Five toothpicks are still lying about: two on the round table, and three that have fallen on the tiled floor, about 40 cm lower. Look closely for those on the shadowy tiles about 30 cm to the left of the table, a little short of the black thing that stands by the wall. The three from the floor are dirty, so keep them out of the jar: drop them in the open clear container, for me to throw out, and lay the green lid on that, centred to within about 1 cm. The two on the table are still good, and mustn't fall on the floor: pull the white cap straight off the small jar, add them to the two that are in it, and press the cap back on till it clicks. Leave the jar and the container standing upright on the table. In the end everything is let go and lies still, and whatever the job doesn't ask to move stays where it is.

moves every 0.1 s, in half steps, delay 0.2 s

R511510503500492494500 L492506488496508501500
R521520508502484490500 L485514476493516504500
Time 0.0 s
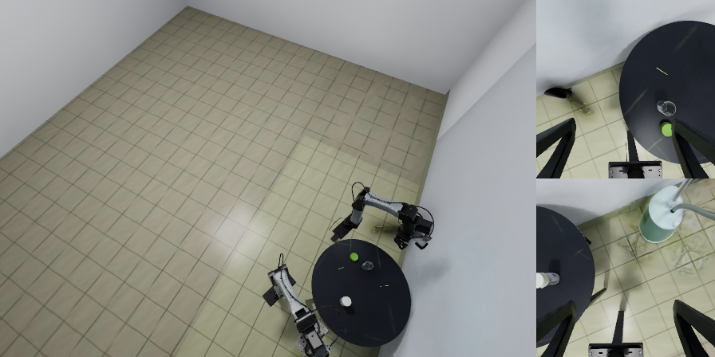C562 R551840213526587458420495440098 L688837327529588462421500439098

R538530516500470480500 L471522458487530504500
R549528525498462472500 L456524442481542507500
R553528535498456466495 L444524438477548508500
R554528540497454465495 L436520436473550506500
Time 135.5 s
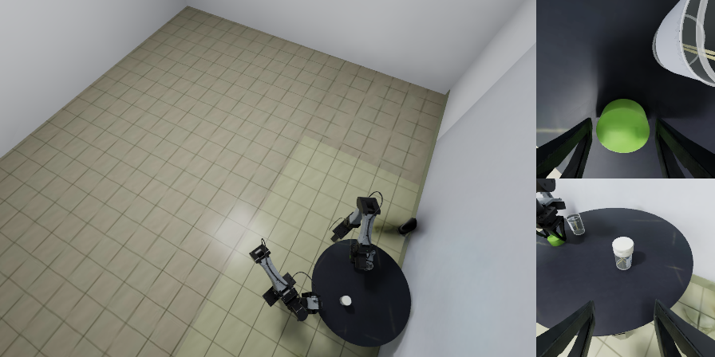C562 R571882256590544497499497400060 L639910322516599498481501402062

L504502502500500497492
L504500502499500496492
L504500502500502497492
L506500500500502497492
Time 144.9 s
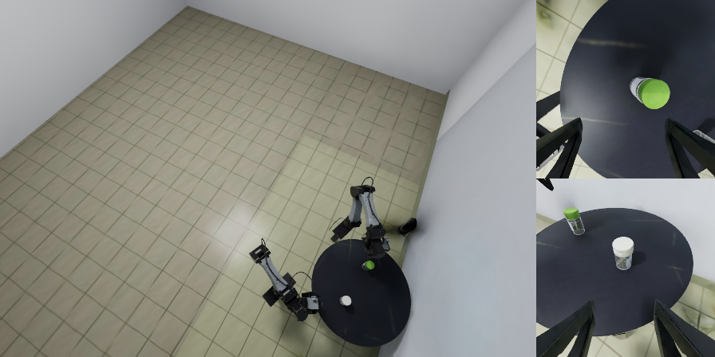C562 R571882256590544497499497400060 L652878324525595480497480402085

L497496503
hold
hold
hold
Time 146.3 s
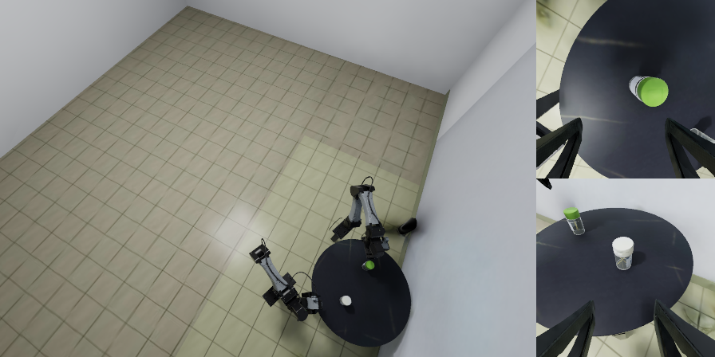C562 R571882256590544497499497400060 L652878324525594479498478402085

done
